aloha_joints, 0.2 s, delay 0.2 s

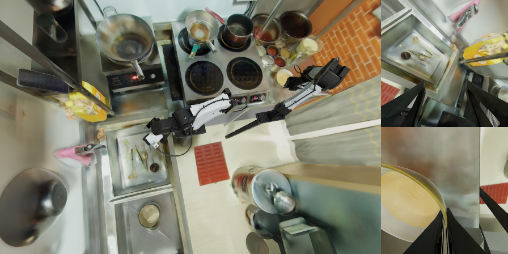R joints -50 108 52 -24 -7 54, 229 -536 309, 20 -5 -98, -95 21 -21, 7. L joints 104 42 44 -50 13 -33, -17 529 534, 6 69 -72, 73 47 50, 74. Camera -185 423 1288, 21 -13 -97, -19 -98 9
[1.809, 0.736, 0.767, -0.871, 0.225, -0.578, 0.75, -0.867, 1.885, 0.902, -0.420, -0.127, 0.934, 0.07]

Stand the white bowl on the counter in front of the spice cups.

[1.611, 0.657, 0.748, -0.925, 0.280, -0.591, 0.76, -0.867, 1.885, 0.904, -0.420, -0.126, 0.933, 0.00]
